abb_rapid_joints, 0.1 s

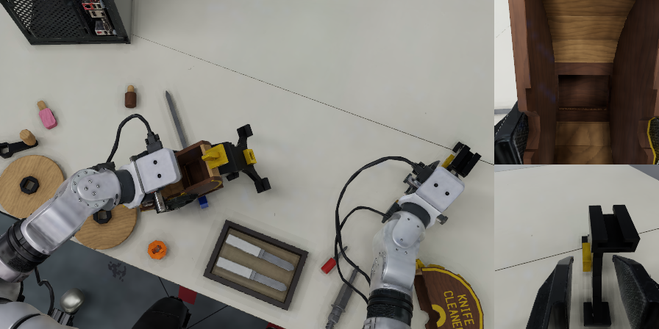R joints -50 -28 29 48 54 1 -24, 478 -243 56, 91 -28 -31, -31 -95 -3, 29. L joints -17 64 -1 -30 -41 52 -32, 299 144 105, 56 -55 -62, -76 -64 -13, 62. Camera 105 -38 942, 28 11 -95, 37 -93 0
T_ROB_R: MoveAbsJ [-50.3,-28.1,28.5,48.2,53.7,0.8,-24.0], vmax, fine, tool0;
T_ROB_R: g_MoveTo 28.6;
T_ROB_L: MoveAbsJ [-17.5,64.3,-0.8,-29.8,-41.0,51.9,-31.8], vmax, fine, tool0;
T_ROB_L: g_MoveTo 62.0;

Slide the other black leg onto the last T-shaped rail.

T_ROB_R: MoveAbsJ [-56.2,-24.0,28.2,64.6,51.7,-4.2,-17.1], vmax, fine, tool0;
T_ROB_R: g_MoveTo 29.6;
T_ROB_L: g_MoveTo 22.0;
